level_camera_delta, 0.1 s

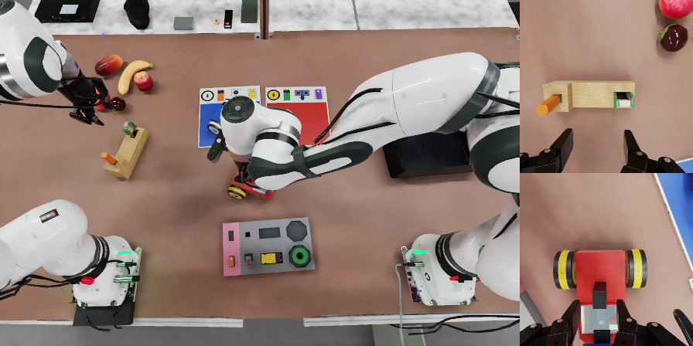R -51 811 313, 0 100 0, 36 0 93, 42. L -500 702 466, 0 100 0, 25 0 97, 57. Camera 936, -2 93 36, 100 2 0

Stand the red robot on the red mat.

R499503500499500499501 L500500500500500500501
